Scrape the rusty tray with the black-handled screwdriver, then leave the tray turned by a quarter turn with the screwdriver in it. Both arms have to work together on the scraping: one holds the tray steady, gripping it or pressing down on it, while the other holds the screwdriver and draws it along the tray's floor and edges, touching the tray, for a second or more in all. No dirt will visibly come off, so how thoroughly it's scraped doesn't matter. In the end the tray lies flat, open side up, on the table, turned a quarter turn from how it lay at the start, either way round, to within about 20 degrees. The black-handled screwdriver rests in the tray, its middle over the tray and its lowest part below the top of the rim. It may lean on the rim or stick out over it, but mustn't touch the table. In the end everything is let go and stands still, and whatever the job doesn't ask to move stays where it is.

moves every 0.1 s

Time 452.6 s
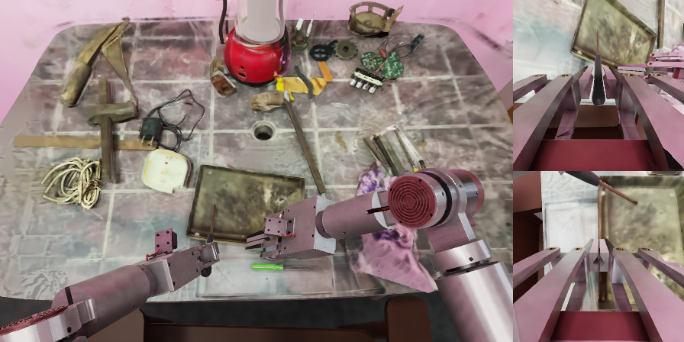C564 R499672293448585507513500599002e574603231 L480658287526589537593466515016e402602229

L502503507
L503502513
L505502517e503485507
L506501519e505483508
L505500520
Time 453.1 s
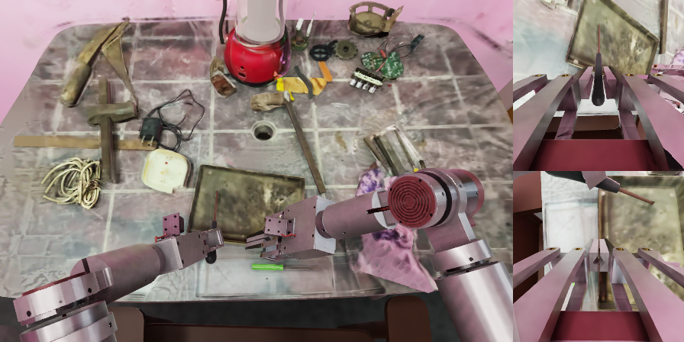C564 R499672293448585507513500599002e574603231 L481660293526589536593467516016e404597231

L505501520
L506501518
L499501515
L492501511
L488502500e484500506
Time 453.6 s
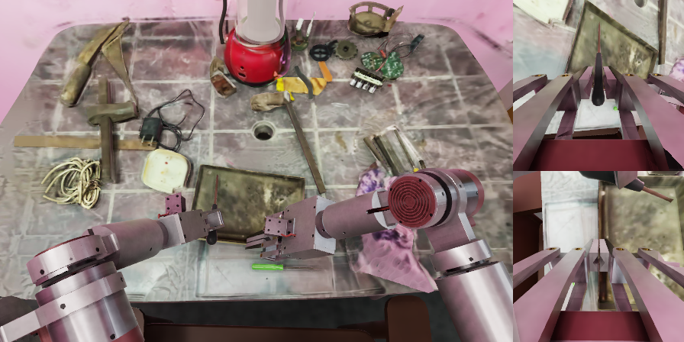C564 R499672293448585507513500599002e574603231 L481661301526589537593467515016e407593232

L488502491e479504505
L490503486
L494504483
L496504481
L497504480
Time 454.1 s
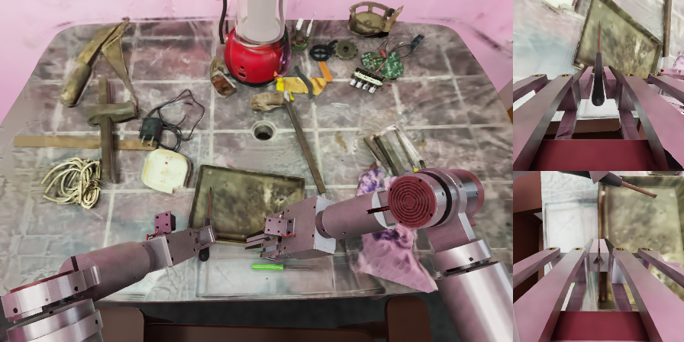C564 R499672293448585507513500599002e574603231 L478662293526589537593466516016e399598233

L497505480
L497504480
L492504484
L488504487
L488505498
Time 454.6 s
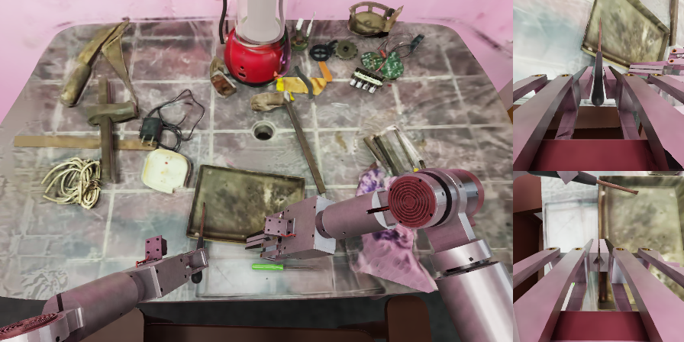C564 R499672293448585507513500599002e574603231 L475663286526589537593466515016e394602231

L489505509
L495503516
L501502518
L504502519
L505502519
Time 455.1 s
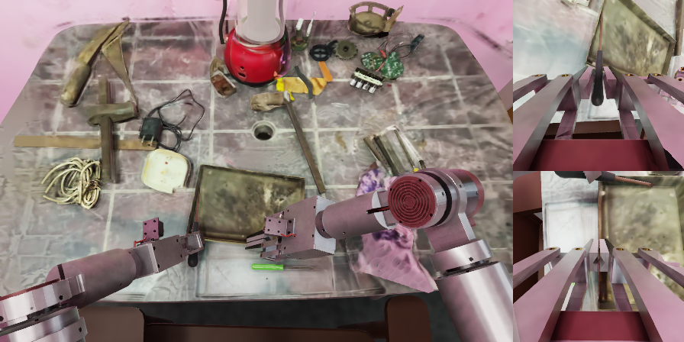C564 R499672293448585507513500599002e574603231 L472666294525589537593467516016e394600232

L504501519
L504501519
L504501514
L504500510
L502500504
